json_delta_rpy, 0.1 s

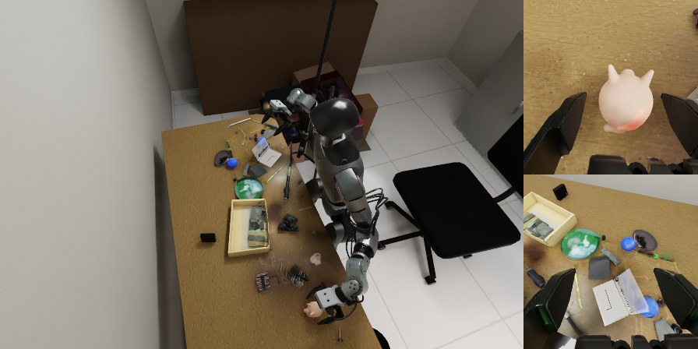R 176 -271 195, 74 35 -57, 41 -91 -3, 82. L 155 423 42, 69 10 -71, 15 -99 1, 77. Camera 378 626 1079, -11 -59 -80, -98 17 1

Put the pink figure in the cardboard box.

{"left": {"rotation": {"roll": 0.2, "pitch": 0.1, "yaw": -0.1}, "grip": 0.44}}
